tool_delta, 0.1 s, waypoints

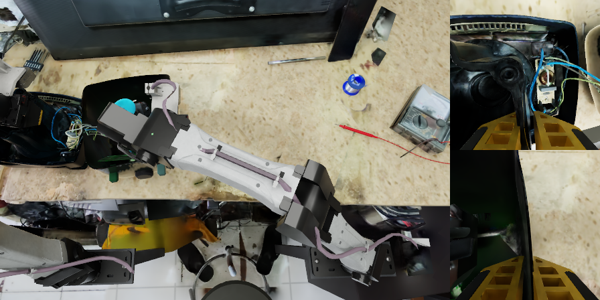R -112 600 261, 1 79 61, 100 -2 1, 4. L -440 602 272, 19 96 18, 97 -17 -16, 8. Camera 735, 1 95 31, 100 -1 0

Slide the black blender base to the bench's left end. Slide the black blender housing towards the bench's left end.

R482455482513497503496 L497471498504501501494
